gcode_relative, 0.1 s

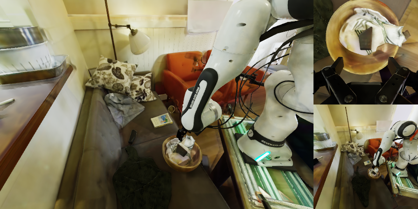R 338 -46 293, -1 1 -100, -60 -80 0, 84. Camera 423 433 900, 16 -77 -61, -98 -20 0

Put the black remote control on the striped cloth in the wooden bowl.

G4 P0
